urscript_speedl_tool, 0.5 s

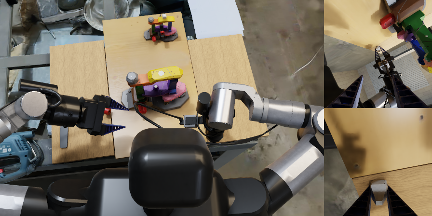R 195 1046 281, 0 100 0, 5 0 100, 27. L -110 898 281, 81 59 8, 20 -40 90, 53. Camera 1063, 1 94 33, 100 -1 0

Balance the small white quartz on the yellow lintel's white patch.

speedl(in_tool([0.045, -0.001, -0.079, 0.00, 0.13, 0.23]), a=5) # right
rq_move(214) # right
speedl(in_tool([-0.064, 0.036, -0.030, -0.22, -0.64, -0.31]), a=5) # left
rq_move(142) # left
